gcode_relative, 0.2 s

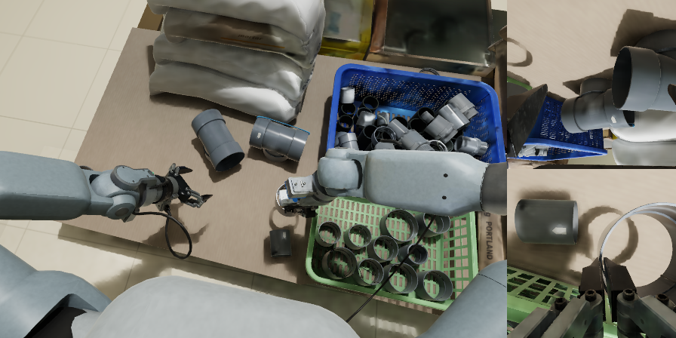R 342 -80 140, -7 19 -98, 95 32 -1, 4. L 368 195 167, 44 -40 -81, 65 76 -3, 98. Camera 107 -6 1026, 36 7 -93, 18 -98 0

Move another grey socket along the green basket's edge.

T1 G91 G1 X1.3 Y-21.8 Z51.0 A-0.3 B0.0 C-1.9 S0.0
T2 G91 G1 X-8.0 Y-33.1 Z-8.4 A4.9 B7.7 C8.3 S94.3
